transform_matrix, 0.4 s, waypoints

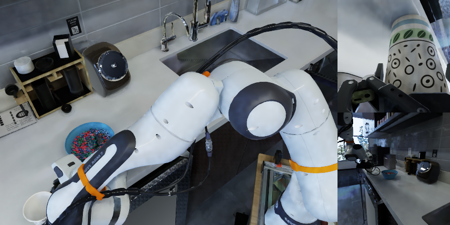R 700 255 238, 64 29 -71, -41 91 0, 88. Camera 257 466 1022, 21 -65 -73, -95 -31 0
matrix: -0.646 -0.412 0.642 0.700 -0.294 0.911 0.290 0.255 -0.705 -0.001 -0.709 0.238; gripper: 0.088

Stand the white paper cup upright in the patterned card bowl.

matrix: -0.647 -0.411 0.642 0.701 -0.293 0.911 0.289 0.256 -0.704 -0.001 -0.710 0.236
